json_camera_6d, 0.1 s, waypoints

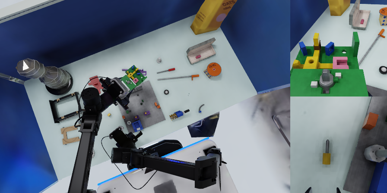R -106 209 887, -31 -23 92, 78 -61 11, 24. L -83 -52 759, 65 -56 51, 66 75 -1, 68. Camera 968, 0 -15 -99
{"right": {"position": [-0.106, 0.209, 0.887], "rotation": [-0.538, -0.759, -0.367, 0.784, -0.610, 0.112], "gripper": 0.024}, "left": {"position": [-0.083, -0.052, 0.759], "rotation": [0.372, -0.343, -0.863, 0.660, 0.751, -0.014], "gripper": 0.068}}

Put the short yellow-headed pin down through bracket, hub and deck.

{"right": {"position": [-0.110, 0.209, 0.889], "rotation": [-0.525, -0.759, -0.385, 0.794, -0.599, 0.099], "gripper": 0.025}, "left": {"position": [-0.082, -0.052, 0.759], "rotation": [0.367, -0.353, -0.861, 0.666, 0.745, -0.022], "gripper": 0.027}}
